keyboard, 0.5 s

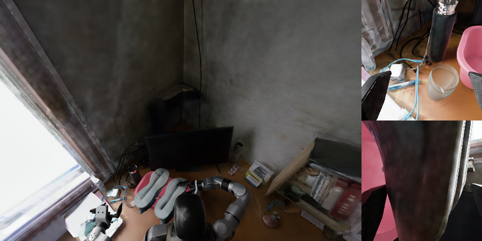R 1 932 347, -92 40 -3, -39 -87 29, 82. L -358 891 259, 4 41 91, 100 -2 -3, 82. Camera 1110, 0 71 70, 100 0 0

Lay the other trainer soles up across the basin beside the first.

R> d26 r11 w2
